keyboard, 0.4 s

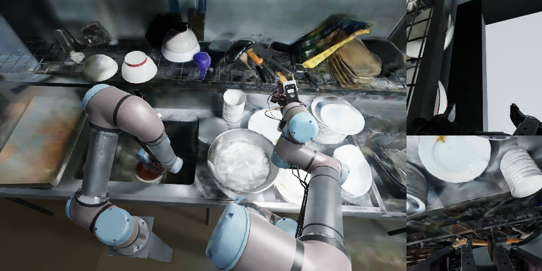R 333 653 622, 15 47 87, -95 -17 25, 27. L -323 696 685, -34 -88 32, -6 -32 -95, 87. Camera 1002, 0 83 55, 100 1 0

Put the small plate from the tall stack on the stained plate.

R> a1 r1 s1 x1
